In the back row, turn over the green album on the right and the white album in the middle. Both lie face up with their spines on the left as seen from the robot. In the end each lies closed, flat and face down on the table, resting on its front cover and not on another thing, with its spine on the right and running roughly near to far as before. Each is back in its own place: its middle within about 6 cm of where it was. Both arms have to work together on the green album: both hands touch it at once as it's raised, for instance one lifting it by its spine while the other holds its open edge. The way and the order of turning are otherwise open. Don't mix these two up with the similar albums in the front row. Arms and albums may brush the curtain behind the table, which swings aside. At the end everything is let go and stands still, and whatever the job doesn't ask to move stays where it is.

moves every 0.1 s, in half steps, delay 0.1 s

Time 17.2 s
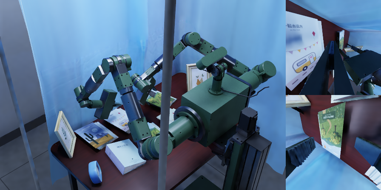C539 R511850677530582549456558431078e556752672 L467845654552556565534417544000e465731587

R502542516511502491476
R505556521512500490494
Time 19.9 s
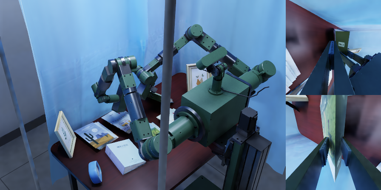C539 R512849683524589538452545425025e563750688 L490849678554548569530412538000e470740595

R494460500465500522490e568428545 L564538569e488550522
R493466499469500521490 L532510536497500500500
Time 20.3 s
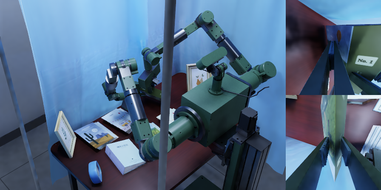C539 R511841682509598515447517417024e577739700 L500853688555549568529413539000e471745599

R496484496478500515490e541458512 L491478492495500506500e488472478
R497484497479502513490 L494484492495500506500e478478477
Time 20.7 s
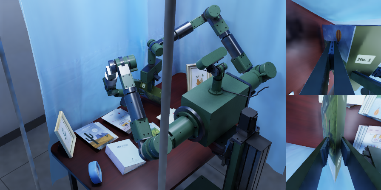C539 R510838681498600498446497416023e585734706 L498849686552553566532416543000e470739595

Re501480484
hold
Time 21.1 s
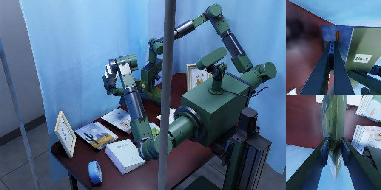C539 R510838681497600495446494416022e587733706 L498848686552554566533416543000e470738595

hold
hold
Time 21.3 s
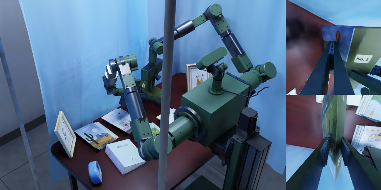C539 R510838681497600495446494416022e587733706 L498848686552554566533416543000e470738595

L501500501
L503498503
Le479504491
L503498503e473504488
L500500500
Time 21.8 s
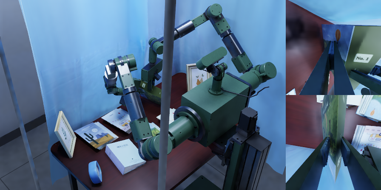C539 R510838681497600495446494416022e587733706 L498848686552555565534416543000e469738594

L500500500
hold
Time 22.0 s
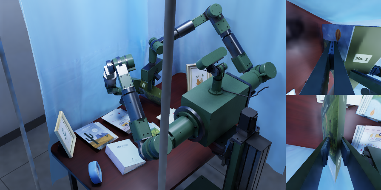C539 R510838681497600495446494416022e587733706 L498848686552555566534416543000e467738593

hold
hold
L501498501
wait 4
R499492501487500507490 L497492497487500507500
R499484501475500515490 L494484495475500515500
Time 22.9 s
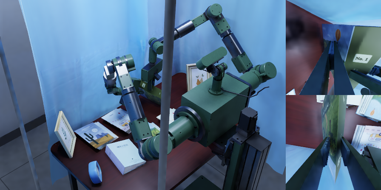C539 R510837681496600493447492416022e588733708 L498848686552556565534417545000e470737594

R503486506471502519490e556500545 L494486492486502512500
R503494506469502518490e555500541 L494496486e478488482
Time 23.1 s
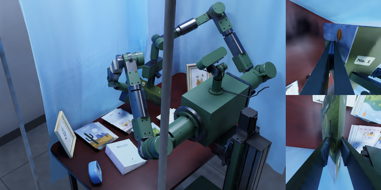C539 R510836682489598483448480417021e593735713 L497846685549564560538423552000e477733595

R502496507469502518490 L488500478499500501500e455490474
R503498506469502521490 L481498471497500503500
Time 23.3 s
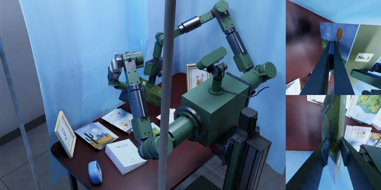C539 R510835682482594472450467420021e599736718 L497846684549564559539423551000e476731593

R509506511468504519490e558542555 L488502469493500507500
R512510517469502518490e555544549 L495506473492500509500
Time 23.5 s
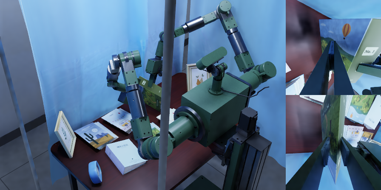C539 R510835682475589461453454425021e606741725 L496846680548566558540425553000e475730592

R518520528469502518490 L504508484490500510500e521486498
R522532535467502518490 L511512494488500510500e527490504
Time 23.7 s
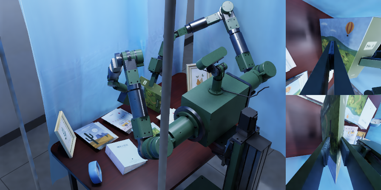C539 R512836684469582451458442430021e612747731 L495847678546570556542428556000e477728591

R525538538472504515514e554572542 L516512501489502512500
R526538536476502513514e542552526 L519514507489502512500
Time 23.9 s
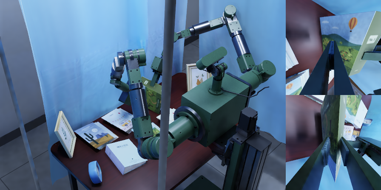C539 R514840688462573443462431438023e619757738 L497848677543574552544433559000e481727592

R522530532483502506522 L522518512489500512500
R521526531492502500513 L523520514490500510500e536508517
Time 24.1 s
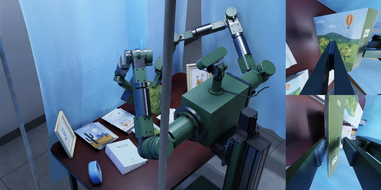C539 R516843691459567437465425443039e623762740 L499850678540578549547437562000e488727595

R519528529497500500515e509504503 L523520516492502509500e517512514
R521532528497500500512e503498500 L522520521493502507500
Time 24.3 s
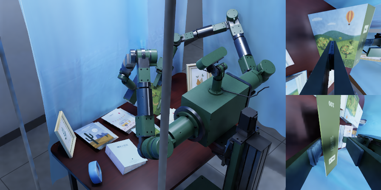C539 R518846695459565436466424445052e625765741 L502851680537581546549441564000e492728597

R519540529496502502500 L520522519495500506500
R519546526 L520522519496500504500
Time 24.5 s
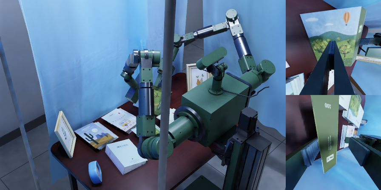C539 R520849698458564435467423446060e626766742 L504853682536582544551443565000e495730599

R518546522496502499500e497520503 L519522521496502504500e486520512
R513544518494500500500e492514500 L518522522
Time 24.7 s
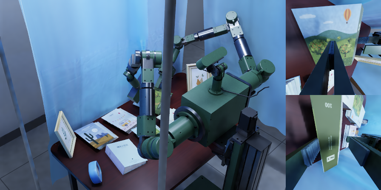C539 R522854701457563435467422447060e627769742 L506856684534584542552446566000e496732600

R509538511 L513520521499500501500
R509534508497500500500 L512518517
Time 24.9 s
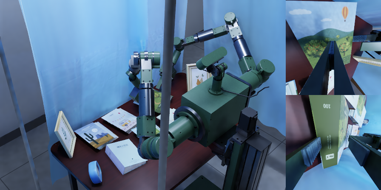C539 R523859703457562434467421448060e626771743 L508858687534584542552446566000e495734602

R506526505 L509514511
R504522504e486498498 L505510510
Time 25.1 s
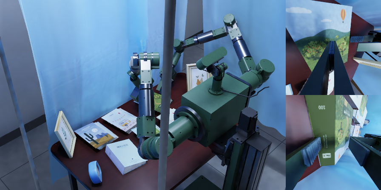C539 R524862704457561433468421448060e626773743 L509859688534585541552447567000e494736603

R509512511e489486495 L502524504
R515504519 L500540500e469528509
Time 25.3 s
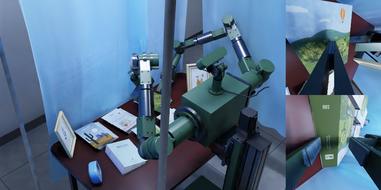C539 R524864704457560433468420449060e625774743 L510861689534585542552447567000e493738603

R519498526 L500532500e468524505
R522496529 L500518500
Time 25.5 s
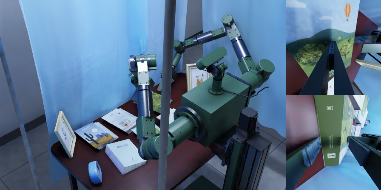C539 R526864706457560433468420449060e625773743 L510865689534585541552447566000e491740604

R512468517e501460493 L497510500
R502444504e495438487 L499504501
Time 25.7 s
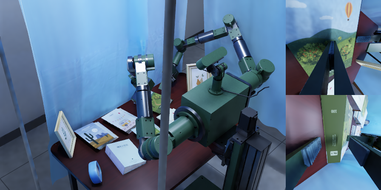C539 R528863709457561433468420449060e626772743 L510866690534584542552446566000e489741604

R499436501 L499476501
R501434499 L499452499e491468480
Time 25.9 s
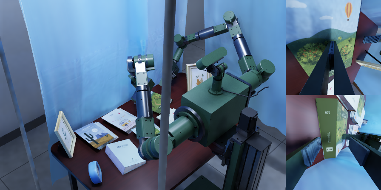C539 R527856710457560433468420449060e626765741 L510865690534584542552446566000e489741604

R501436496 L471424475501500501540e462442456
R498436493 L441402455503500500540
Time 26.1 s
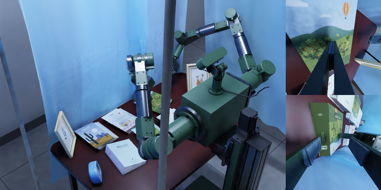C539 R527849709457561433468421448060e627761740 L510860688534585541552447567007e487736601

R498438487e499442480 L413418440506498497540
R495440482e498440479 L400444428507498496540
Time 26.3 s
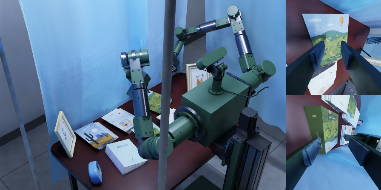C539 R527843709457561433468420449060e628756739 L502850682534584542552446566043e481729593

R493446469503500497500 L393466421507498496535
R492454459 L392478420507498496517
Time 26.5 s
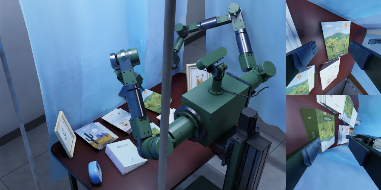C539 R527837706457561433467421448060e628750737 L491845674536582544551443565076e470724584

R489466451503500497500 L393490418507496496500
R487478444 L393498418508498494500
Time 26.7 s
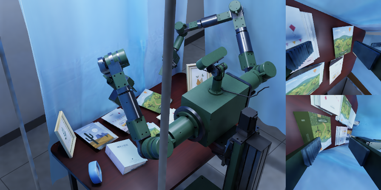C539 R526832702458562434467422448060e628745735 L480844665537581546550441564086e459723574

R490488447503500497500 L392506417507498493500
R492494454 L393514415505496494500e427520417
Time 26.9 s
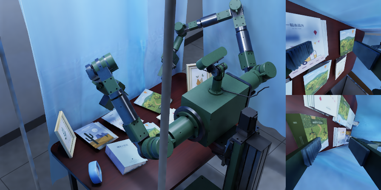C539 R525830696458563435466422447060e626741733 L468843656538579549549438562086e448724564

R493498466 L407520426504498496500e447520434
R496500475501500499500 L420522436504498496500
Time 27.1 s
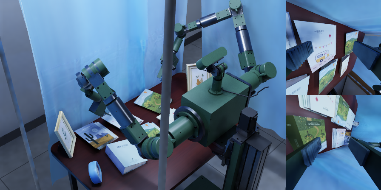C539 R524830691458564435466423446060e625739731 L457845647539577550547436561086e441727555

R498500487e493486490 L442524451
L459522467
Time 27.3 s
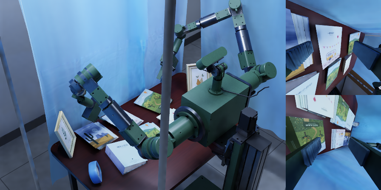C539 R523829688458564435466423446060e624738730 L449848640540576552546435560086e436730550

L483512486
L496504496
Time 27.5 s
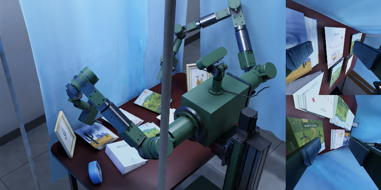C539 R523829688459564435466423446060e624737730 L446850638540576552546435560086e434731547

hold
hold
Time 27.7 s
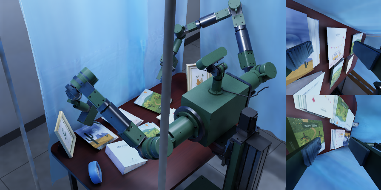C539 R523829688459564435466423446060e624737730 L446850637540576552546435560086e433732547

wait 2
L502508504501500499460
L503518508503500497460
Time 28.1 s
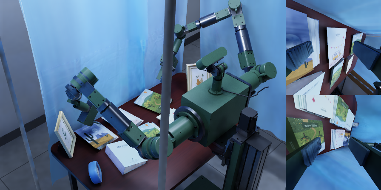C539 R523829688459564435466423446060e624737730 L446850637540576552546434560077e433732547

L507530513504500496476
L510538518506500497494
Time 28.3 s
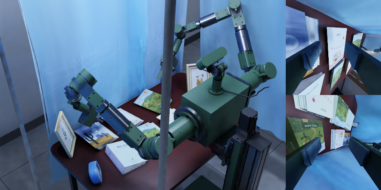C539 R523829688459564435466423446060e624737730 L446853638541574553545433559050e431735547

L512542519504500496500
L513542518504500496500
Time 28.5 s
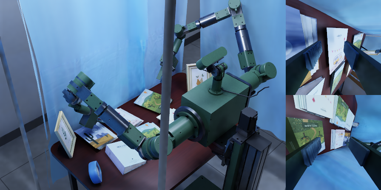C539 R523829688459564435466423446060e624737730 L448857641542573554545431558047e429740548

L515540519
L516538521
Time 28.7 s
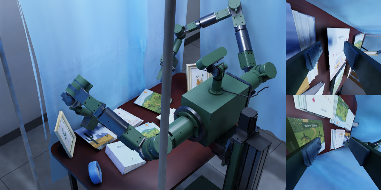C539 R523829688459564435466423446060e624737730 L449861643543571555544430556046e427744550

L515530519
L513522515
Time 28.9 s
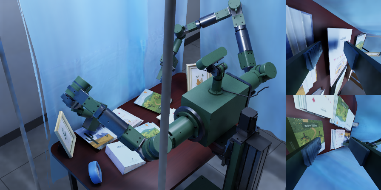C539 R523829688459564435466423446060e624737730 L451865645543571556543430556046e426747552

L509514511
L507510507
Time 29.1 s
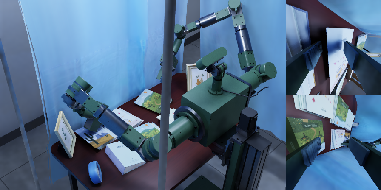C539 R523829688459564435466423446060e624737730 L452866647543571555543430556046e426749554

L504506504501500499460
L500502500501500499460
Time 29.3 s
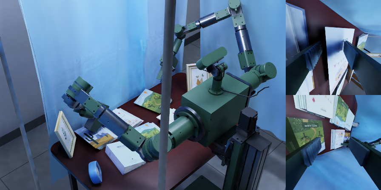C539 R523829688459564435466423446060e624737730 L453867648543571556543429556039e426750555

L500500500500500500470
L500500500500500500471
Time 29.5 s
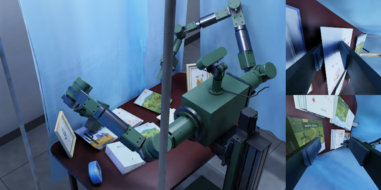C539 R523829688459564435466423446060e624737730 L453867648544570556543429555030e426751555

L500502500500500500472
L499502499500500500472
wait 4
L496486496
L494470492499500501490
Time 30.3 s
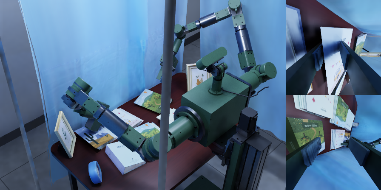C539 R523829688459564435466423446060e624737730 L453867648544570556543429555029e426750554

L493450493493500504490
L494432497490502507490
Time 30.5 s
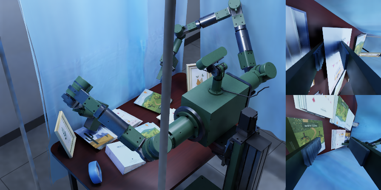C539 R523829688459564435466423446060e624737730 L452864646543572555543430557028e428746554

L496430502479504519474
L494434503470504526477
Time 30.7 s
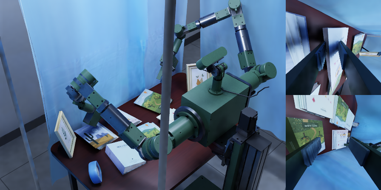C539 R523829688459564435466423446060e624737730 L451857646540577550546436561024e435737557

L499436504464506532478
L497442503459504535478e681426603
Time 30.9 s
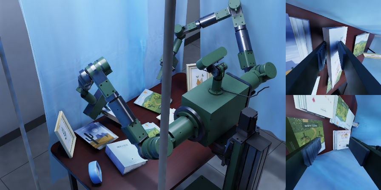C539 R523829688459564435466423446060e624737730 L450850646533586539553449568023e450726566

R481500485497506503500 L496452502457506537490e677460598
R465500470495508506500 L494458500459506538490
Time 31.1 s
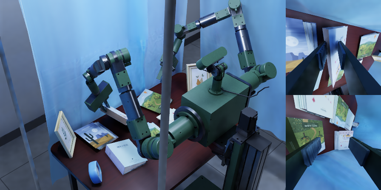C539 R522829688457564436466423446060e623737730 L450844646521595524559468574022e468719577

R442500451492512512500 L496466499460506536490
R423500436489516514500 L496470499459504535490
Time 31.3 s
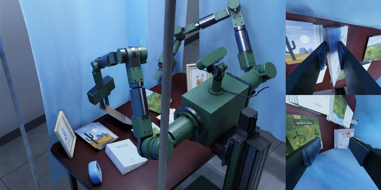C539 R517829684453561436466421450060e621738730 L449840646508599509564488576021e484719586

R419502431489516514500 L499478501459504535490e579544559
R419504431490516513500 L503486503459502535490e531544543
